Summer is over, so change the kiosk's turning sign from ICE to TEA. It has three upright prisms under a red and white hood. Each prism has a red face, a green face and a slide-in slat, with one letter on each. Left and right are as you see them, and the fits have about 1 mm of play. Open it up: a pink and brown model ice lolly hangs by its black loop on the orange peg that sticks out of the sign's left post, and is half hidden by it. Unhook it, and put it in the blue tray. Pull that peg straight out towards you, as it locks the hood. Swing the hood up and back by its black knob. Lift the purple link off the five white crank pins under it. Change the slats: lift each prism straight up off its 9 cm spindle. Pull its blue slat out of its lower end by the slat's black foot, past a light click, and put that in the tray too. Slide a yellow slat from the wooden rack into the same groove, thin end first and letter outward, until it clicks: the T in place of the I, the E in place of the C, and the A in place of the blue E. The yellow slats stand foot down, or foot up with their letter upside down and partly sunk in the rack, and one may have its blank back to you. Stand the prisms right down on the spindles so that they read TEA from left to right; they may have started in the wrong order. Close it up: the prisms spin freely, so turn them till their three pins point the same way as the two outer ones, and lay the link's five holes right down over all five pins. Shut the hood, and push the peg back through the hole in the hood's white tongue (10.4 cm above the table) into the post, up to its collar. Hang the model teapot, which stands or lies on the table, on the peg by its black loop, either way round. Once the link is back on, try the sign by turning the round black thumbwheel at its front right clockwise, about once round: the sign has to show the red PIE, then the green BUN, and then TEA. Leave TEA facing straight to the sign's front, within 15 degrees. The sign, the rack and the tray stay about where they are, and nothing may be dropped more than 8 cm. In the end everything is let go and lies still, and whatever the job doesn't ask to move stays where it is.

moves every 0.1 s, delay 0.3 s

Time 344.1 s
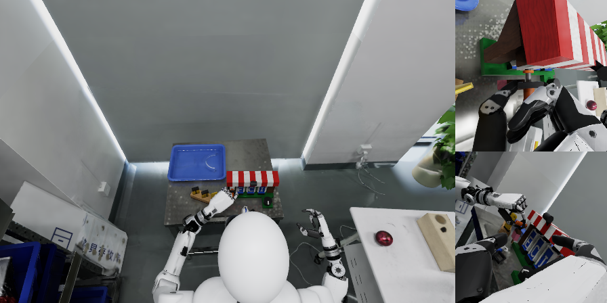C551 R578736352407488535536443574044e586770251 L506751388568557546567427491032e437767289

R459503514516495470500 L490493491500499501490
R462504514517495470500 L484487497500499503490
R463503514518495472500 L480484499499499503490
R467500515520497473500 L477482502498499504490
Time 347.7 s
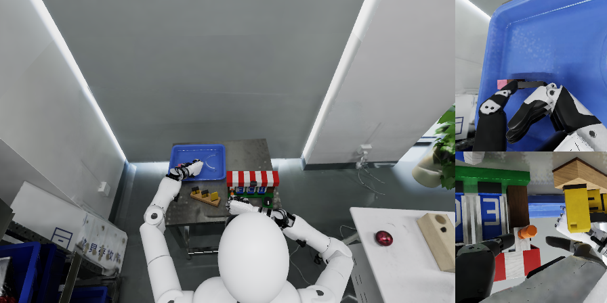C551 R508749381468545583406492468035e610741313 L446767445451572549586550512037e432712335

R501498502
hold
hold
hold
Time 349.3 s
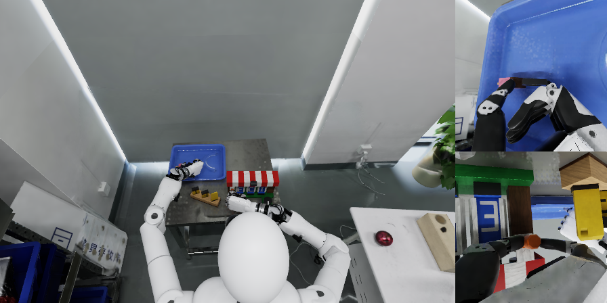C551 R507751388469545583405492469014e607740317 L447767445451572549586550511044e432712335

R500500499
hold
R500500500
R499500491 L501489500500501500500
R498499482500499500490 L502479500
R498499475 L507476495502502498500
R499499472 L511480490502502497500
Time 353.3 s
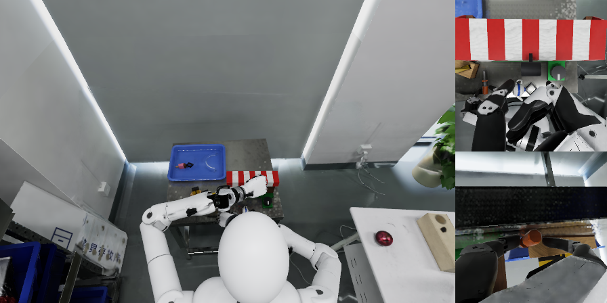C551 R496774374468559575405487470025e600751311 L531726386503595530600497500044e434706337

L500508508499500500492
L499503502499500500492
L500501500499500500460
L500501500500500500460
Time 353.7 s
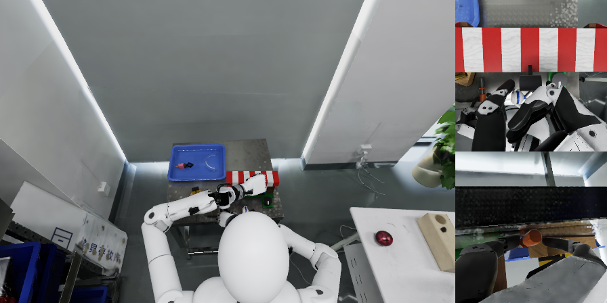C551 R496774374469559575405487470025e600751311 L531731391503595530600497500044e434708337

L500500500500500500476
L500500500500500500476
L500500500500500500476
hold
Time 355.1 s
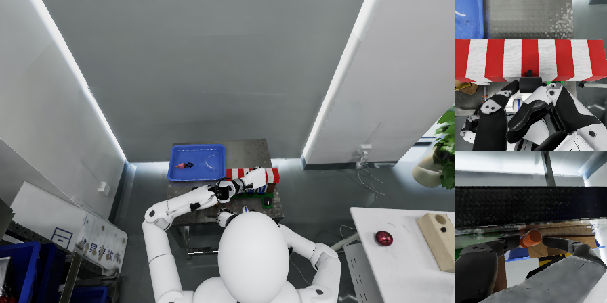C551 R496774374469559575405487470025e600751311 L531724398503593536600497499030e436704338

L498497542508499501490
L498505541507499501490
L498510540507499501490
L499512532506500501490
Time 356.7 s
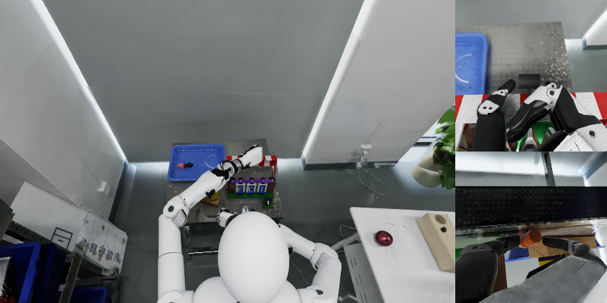C551 R496774374469559575405487470025e600751312 L531725434503580559600497498043e451705341

R496467499501500502518 L502491479
R496460498498504503510 L501487479499500498490
R499465497495508504500 L500485485497497496490
R505474494494509504500 L500480487493492493500
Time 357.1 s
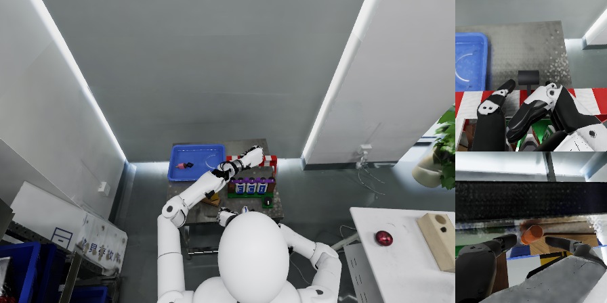C551 R496771375469559575405487472036e600750312 L532724431503580560600498497043e449705341

R512481493494509504500 L501476486489488491500
R526488493493509504500e519494492 L501479485487486489500
R537491494493510504500e527491487 L502484483486486489500
R555492496492515503500 L501498482484484488500
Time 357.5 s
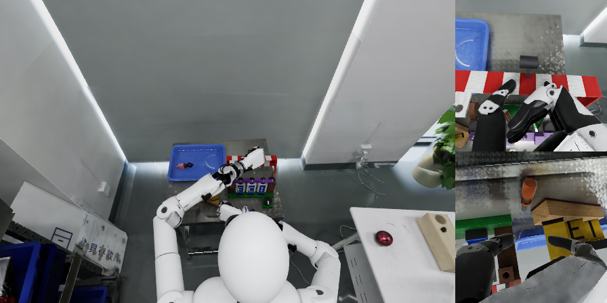C551 R499758375476563574403481485040e601749312 L531719424504585553599491507039e446704340

R563494493489517505500 L499506481483483487500
R566496491487518506500 L498516479481481486500
R567497491486520506500 L496518479480479485500
R552500491488516504500 L497516478480479485500
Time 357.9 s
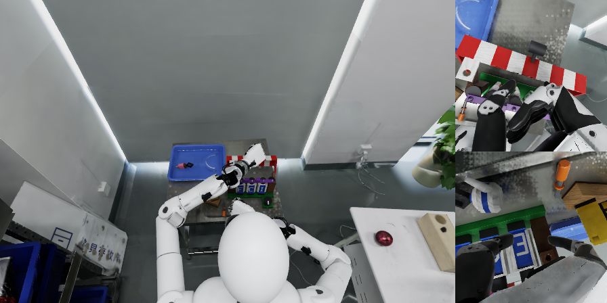C551 R516753373485570569404474506040e611746306 L530715418508593536592479533039e449705341

R539504492491511503500e518491477 L497512479480479485500
R519502495496505502500e508498486 L497509480480479484500e516510500
R504505496 L496509482480478484500e515507500
R497502497 L495515485480478485500
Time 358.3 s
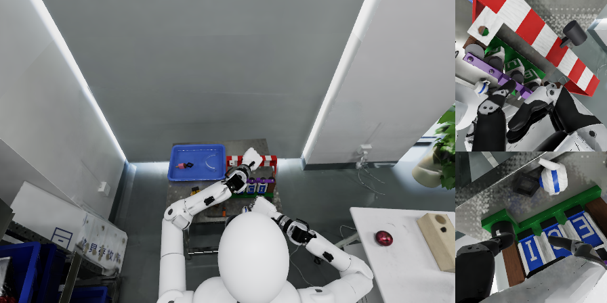C551 R539751371495581559411470534040e623741296 L527721410522597513570475567039e453710341

R497500498 L494521487480479485500
R498500498 L495521490483483488500
R498500498 L497518493487487490500
R498499499 L499509497494493495500
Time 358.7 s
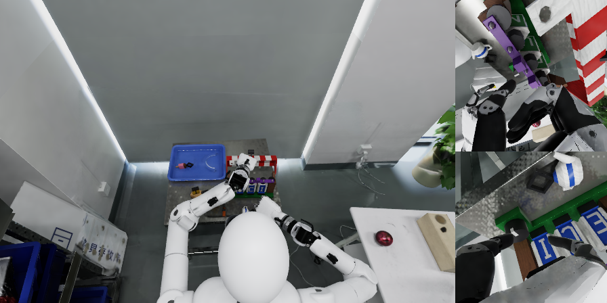C551 R543752371496582557412470538040e625741293 L524727403542591496539486591039e458713341

L500504499
hold
hold
hold
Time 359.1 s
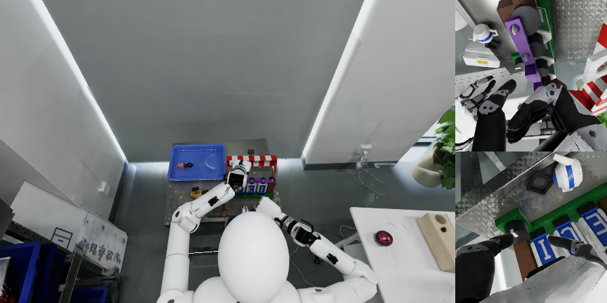C551 R543752370496582557412470537040e625741292 L523733401553584491524496597039e459716340

L501513501500499499500
L502526502
L501522500499499500492
L501509499499500500492
L500500500500500500469
L500500500500500500473
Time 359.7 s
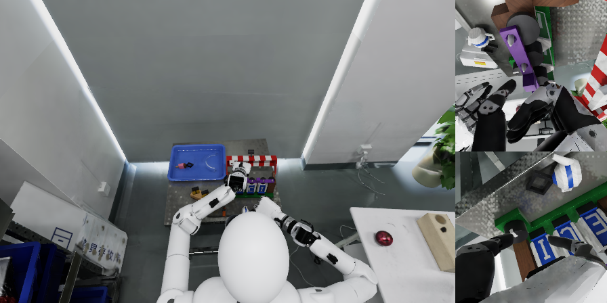C551 R543752370496582557412470537040e625741292 L523739401554584492523495597037e459719339

L501500500500500500488
L501500500500500500488
L500500500500500500488
hold
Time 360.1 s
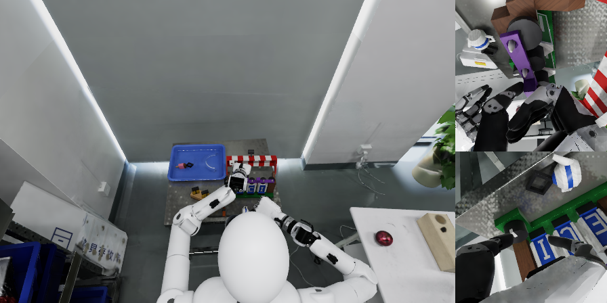C551 R543752370496582557412470537040e625741292 L524740401554584491522496597017e460720339

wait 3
L500490501
L500481502501500500490
L498479501
L495483499
L486489497
L478493496
L472495495500501499490
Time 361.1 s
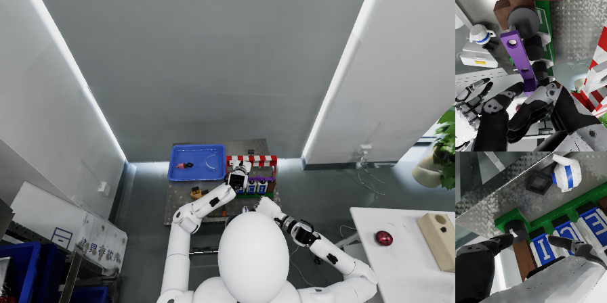C551 R543752370496582557412470537040e625741292 L523734401553584492522495597017e459717340

L470496494
R499490513497502501500 L464495493
R499479526495505503500 L459495492
R501467542489510504500 L447495489500501500490
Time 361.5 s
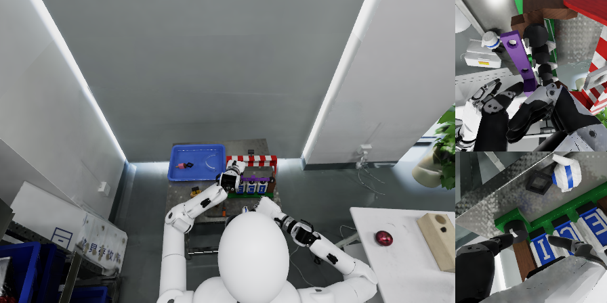C551 R543752370496582557412470537040e624740294 L515731399554584491524495597017e451716339

R503463549483513505500 L439495485
R500460549485512505500 L443499485500501500490
R496465542486510505500 L452503486500503500490e453499477
R497477536486509504500 L465509487499503501490e461498478
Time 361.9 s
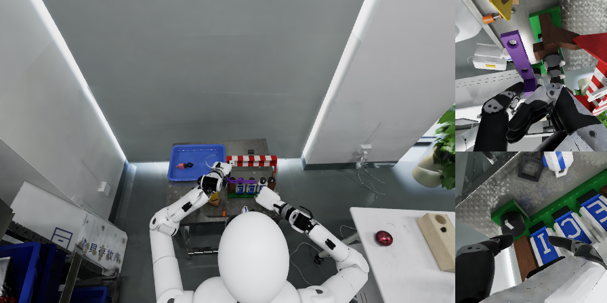C551 R544747380498591542418474551040e619738305 L497729394554584490525495597017e436718335

R499485534487509503500 L471512489500502502490
R502494528489507503500 L483521486499504501490
R504498525491506503500 L487527486499504500490
R503501514494503501500 L486530485499504500490e478513476
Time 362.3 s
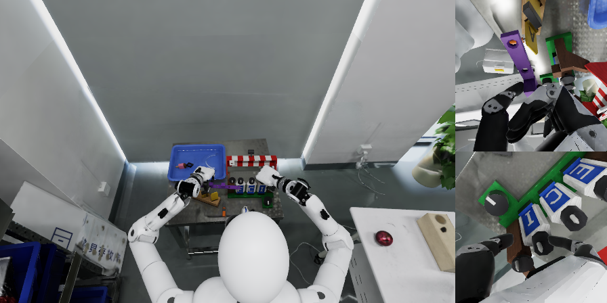C551 R544738396498598520428484568040e608729323 L480731388553584488529496596016e419719326

R500499504 L482530486499503500490e476511473
L468531487499502501490
L459531487499503500490
L455533493499503500490
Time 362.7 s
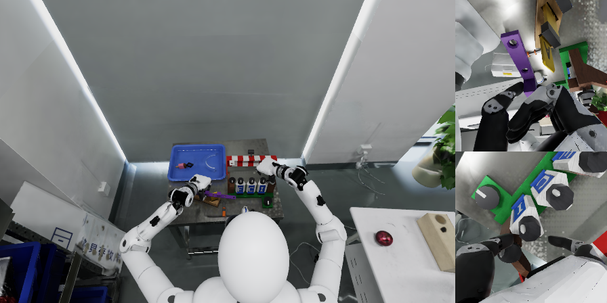C551 R545737404496599510433490574040e602725329 L475740383552584484535496593016e411724317

L457536497498503501490
L466539503498504501490
L473540507499504500490
L484536506499503499490
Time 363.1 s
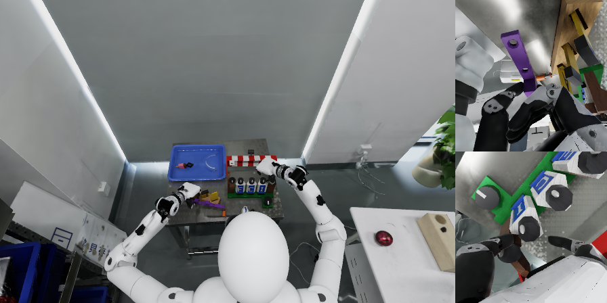C551 R545737404496599509433490573040e602725330 L461753379551584481541496591016e401728303

L491531504500502500490
L498523503
L501519500500501500490
L501509500500501500523
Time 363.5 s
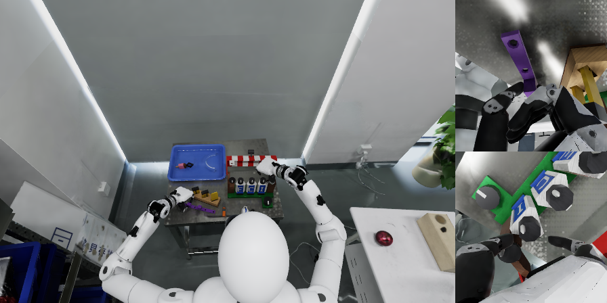C551 R545737404496599509433490574040e602725330 L451767381550584478546497589016e399730296

L500504500500501500523
L500500501501500500514
hold
hold
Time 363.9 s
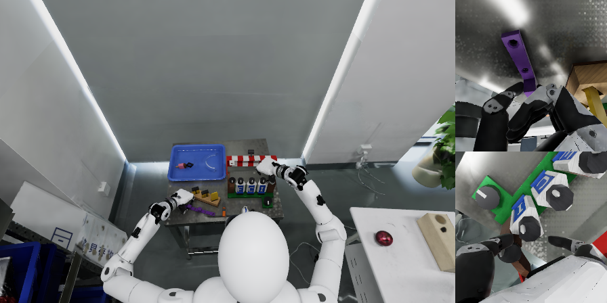C551 R545737404496599509433490574040e602725330 L451773382549584477547496588021e399732295

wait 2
R500508501501501500500
R500516501
R500520499
R500520499
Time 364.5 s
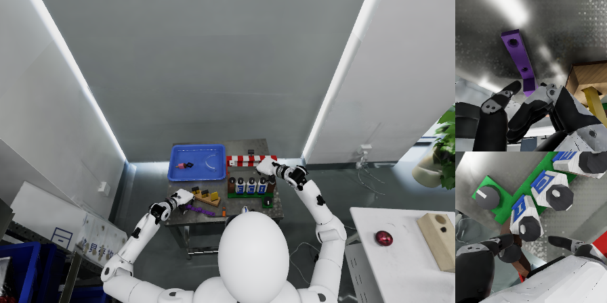C551 R545737404496599510433490574040e602725329 L451773382549584478547496588027e399732295

R500512499500501500493
R500506499500501500493
R500502500500500500461
R500501500500500500463
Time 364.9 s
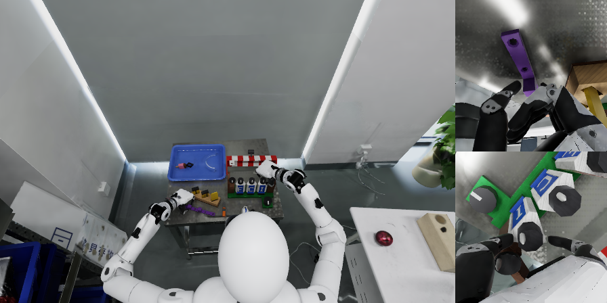C551 R545744404496599510434490574040e602728328 L451773382549584478547496588027e399732295

R500500500500500500477
R500500500500500500477
R500501500500500500477
hold
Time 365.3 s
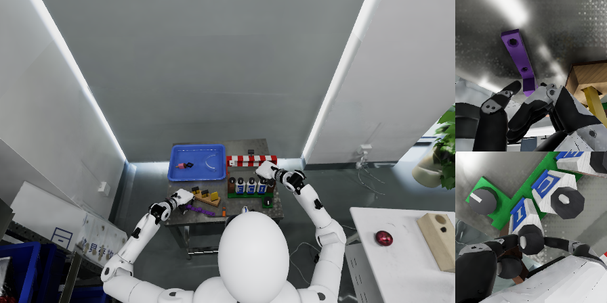C551 R545745404496599510434490574028e602729327 L451773382549584478547496588027e399732295

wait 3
R499491501501504500490 L500489500
R498482502502507500490 L500478500
R498471502502505500490 L504472496504502498525
R499465502 L509473490506503495525
R499461503 L520470486509504491515
R499461503 L529464486513504489505
R499461502 L540463491514505487500
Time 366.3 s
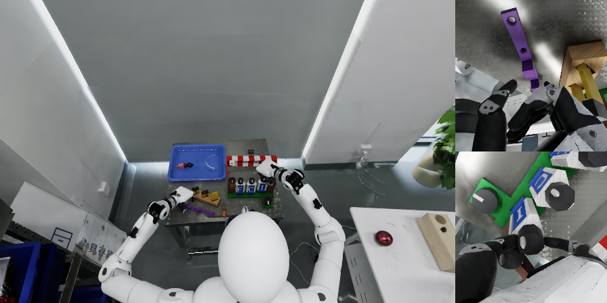C551 R545739404498599511439490579028e601726329 L453764381551584480548492587043e398730295

R499461501 L548465495514505486500
R501469498501500501490 L556464501515505485500
R503477495501499503490 L559464504515505485500
R507483484500497509490 L560463504515505485500
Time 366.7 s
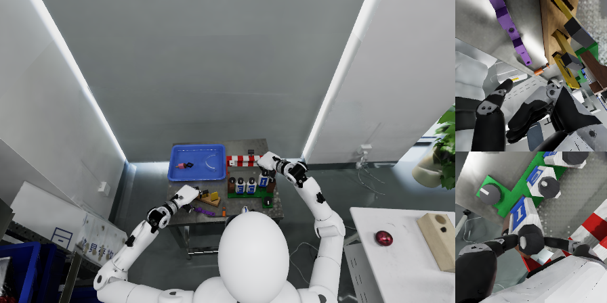C551 R545726404497599511439490579028e600719333 L466749378563577492550467580049e397731290

R512486475500496513490 L559462502516506485500
R515493467497495521490e535518472 L559461501516506485500
R514496462495494528490e535527464 L559461501515505486500e544528522
R517503474494497529490 L559463502515505486500e549525523
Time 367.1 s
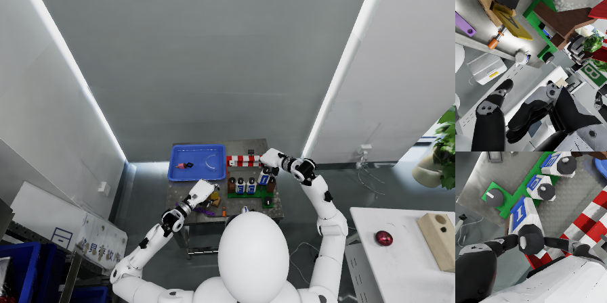C551 R546716399487599511438484576028e603717331 L489734380578563504545440567049e407742297

R511513484493498529490 L559465504515505486500
R508521497492499532490 L548474504512504490500
R509525507492501533490 L537480503510503492500
R511528513491504533490 L519490502505501496500
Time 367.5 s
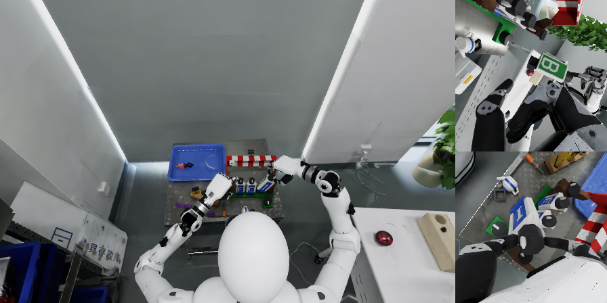C551 R550712387449586503442463573028e613728320 L512719382589544512534419547049e423751305

R513525514491506534490 L508498499
R513520508492508533490
R513516502492510532490
R506510492491513531490
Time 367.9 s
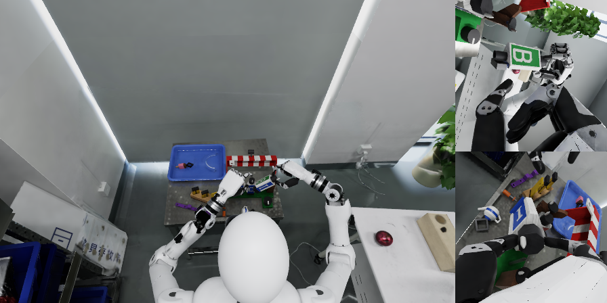C551 R554718390415553499467448578028e610744310 L523712383593535514528411537049e433755310

R499507484490515530490
R488504477490516528490
R482503476489518527490
R484504481490517522490
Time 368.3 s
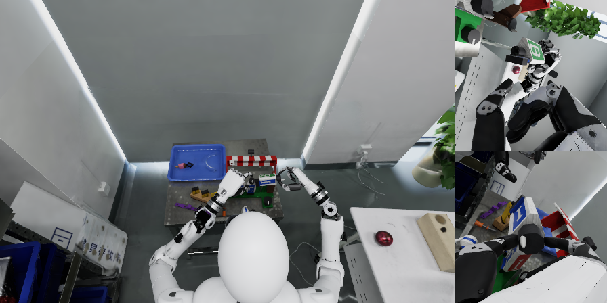C551 R559720391401511512505450586028e601759297 L523712383593535514528411537049e433755310

R490506487490516516490
R495503493494508509490
R498499496499502504490
hold
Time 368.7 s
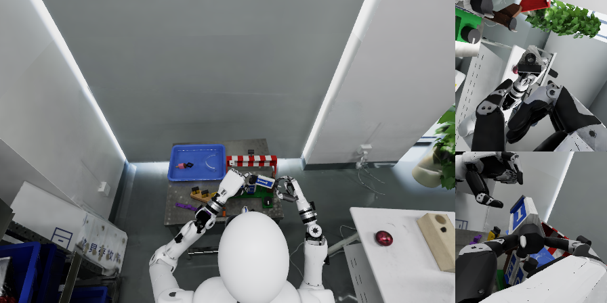C551 R555721384409485538541470586028e584771280 L524712383593535514528411537049e434755310

hold
R501498500
R501498500
hold
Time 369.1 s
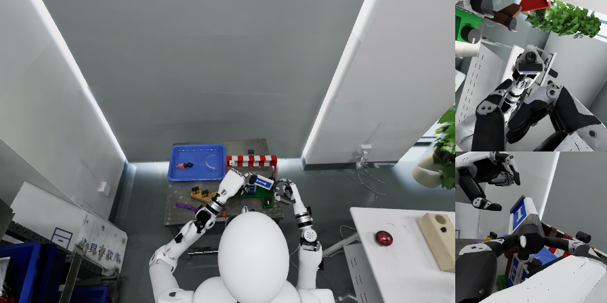C551 R554722383411481542546476585028e578773277 L524712383593535514528411537049e434754310

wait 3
L504504506500501501500
L508507512499502501500
L510508513
L511507511
L508505506500500500492
L503502502500500500492
L500500501500500500460
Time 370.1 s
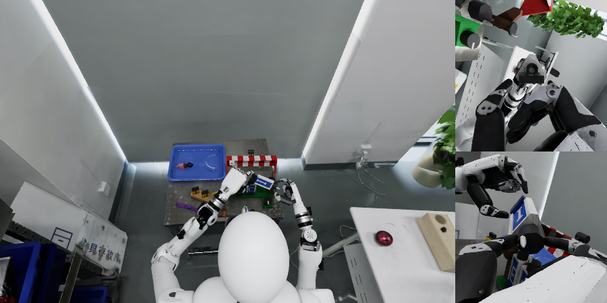C551 R554722383411481542546476585028e578773277 L527715387593536512529412537049e436754312

L500500501500500500460
L500500501500500500470
L499500501500500500470
L499500500500500500470
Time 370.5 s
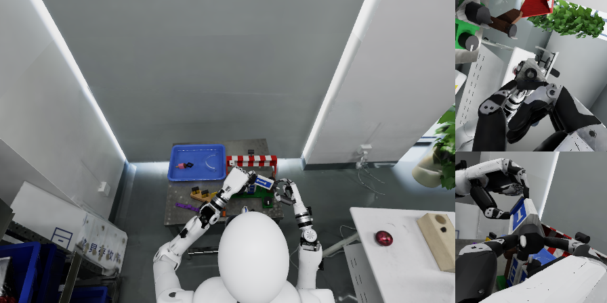C551 R554722383411481542546476585028e578773277 L528715388593536512529412537035e437754313

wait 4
L490498505
L481497509501498500490
L468494515501497500490
Re511498498 L462492517
Re513498498 L460491517
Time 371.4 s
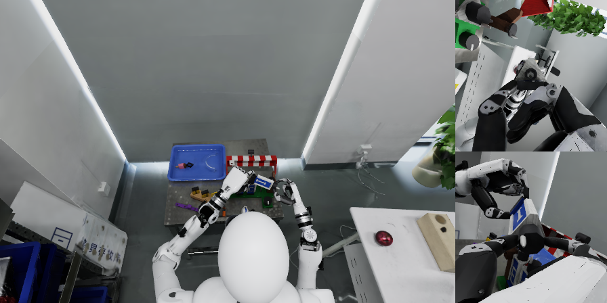C551 R554721383411481542546475585028e578773277 L527715389593536511530412537035e436753313

R501502500 L462492515
L469495511500499500490
L475499508498498500490
L472510509494494500490
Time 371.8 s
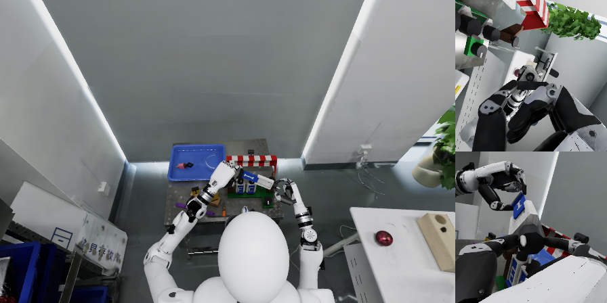C551 R554721383412481543546475585028e580773276 L513712394593536513529412537035e428750311

L466519511490489500490
R502506502502498500490e511498498 L457528516486485500490
R505511503504496500490e514497498 L450532519483483500490
R506512502506495499490 L448535524481482499490
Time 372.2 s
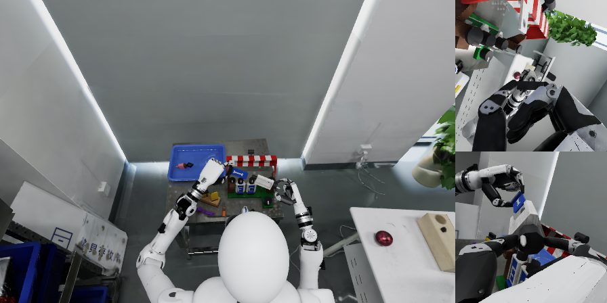C551 R554721383412481543546475585028e581772276 L501714398592536516526414544035e422748309

R503506499507494499490 L451535526481482499490e499502497
R502502499504496500490 L461536530482483499490e508501507
L471534533482484499490
L483535540481484499490
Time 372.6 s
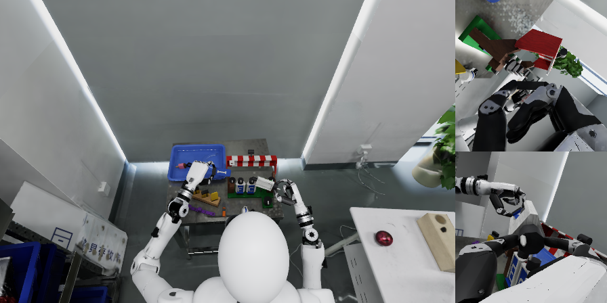C551 R555725383409478535541469586028e585772276 L481727406587541529511428568035e419749305

L490536546481483499490
L497539550479483498490
L499539552478482498490
L499533545481484499490
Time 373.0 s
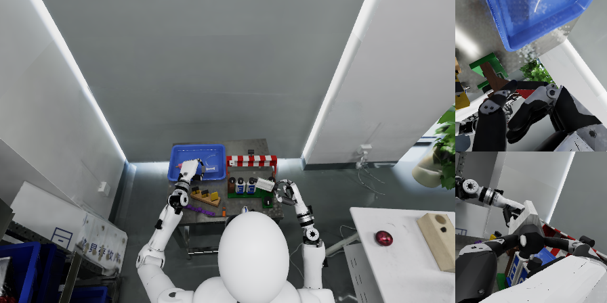C551 R555725383408477533539468586028e585772276 L468743421579549537490450586035e425747312

L499528538484486499490
L498522526489490499490
L502516516494495500490
L502516508497498500490
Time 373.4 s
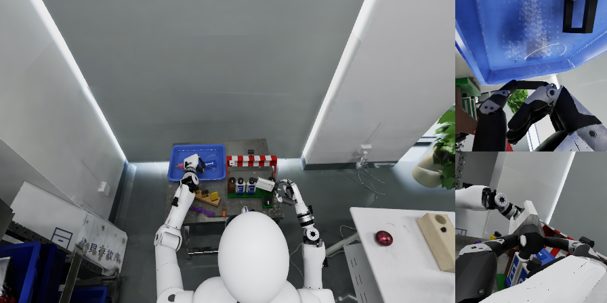C551 R555725383408477533539468586028e585772276 L465761439571558540467478592035e441737329

L503517503
L502509501501500500524
L502502500501501500524
L501500500500501500519
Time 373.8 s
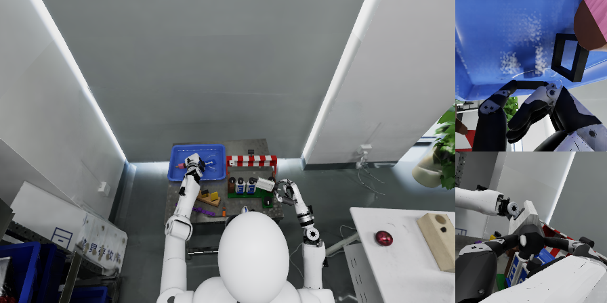C551 R555725383408477533539468586028e586772276 L464769445568562540460485590035e451729335

L500500500500500500506
hold
hold
hold
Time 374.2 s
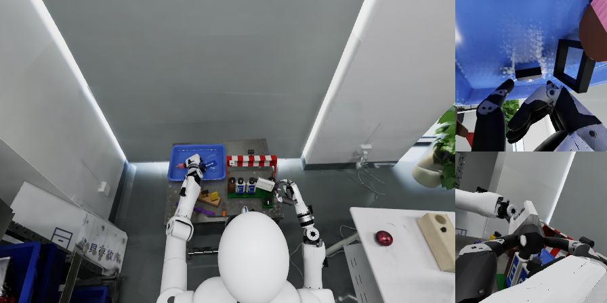C551 R555725383408477533539468586028e586772276 L465770446568561540461485591046e452730335

hold
L499491501
L500480501
L499478500502502502500
L498483497502504503500
L494489488502508507500
L492488483503511510500
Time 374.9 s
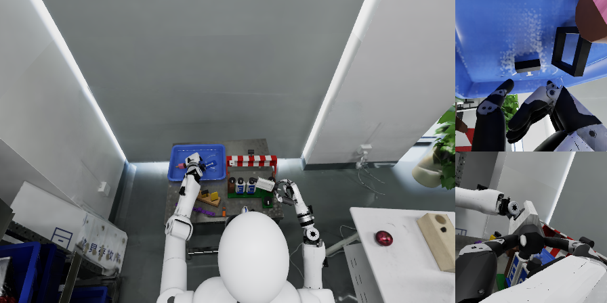C551 R555725383408477533539468586028e586772276 L465766446568561540461485591047e450729335

L491491476504518515500
L492492472505523519500
L491497470505524520500
L493499470505524520500
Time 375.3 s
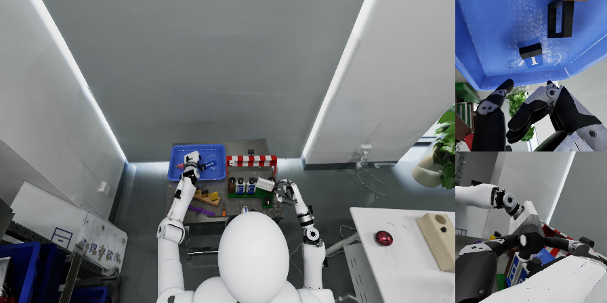C551 R555725383408477533539468586028e586772276 L464759441567567533476477594047e441732332

L493495469506525520500
L492489468506525520500
L489480466506524520500
L489473464506524520500
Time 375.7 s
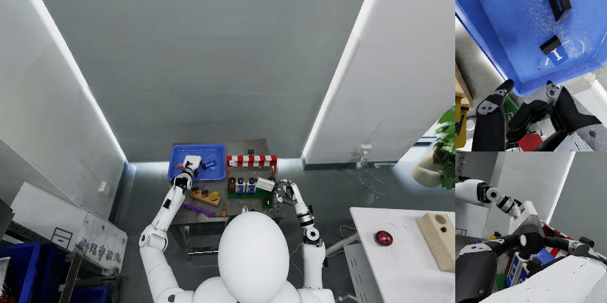C551 R555725383408477533539468586028e586772276 L462756429555582517518469593047e425732324

L489473464506523519500
L490477465505522518500
L494488468504520516500
L497495472504518514500
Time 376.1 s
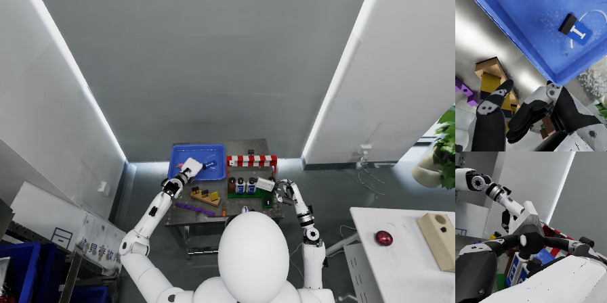C551 R555725383408477533539468586028e586772276 L460747415534594508558472576047e410726316

L501507474504518514500
L503514475504519514500
L504519478503517513500
L503518483503514511500
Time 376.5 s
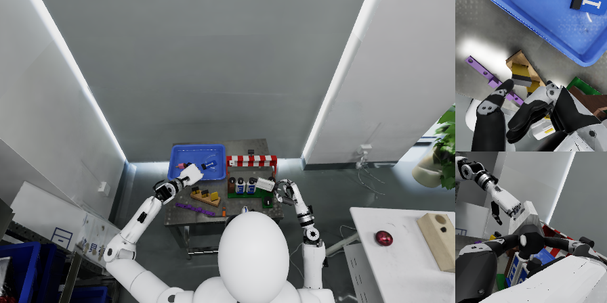C551 R555725383408477533539468586028e586772276 L459743402514599507583484554047e402720309

L502511491502508506500
L500505496
L500502499
hold
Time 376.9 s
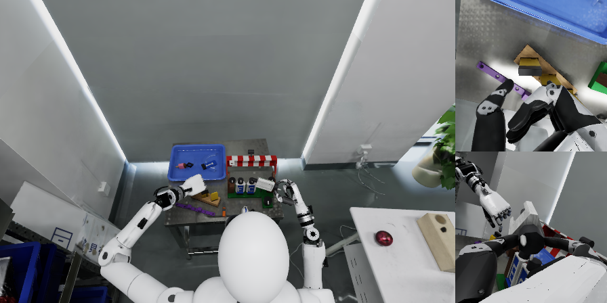C551 R555725383408477533539468586028e586772276 L461748395500599510594497534047e399718306

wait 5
L498506504
L497512508499499501500
L497515509
L499513509
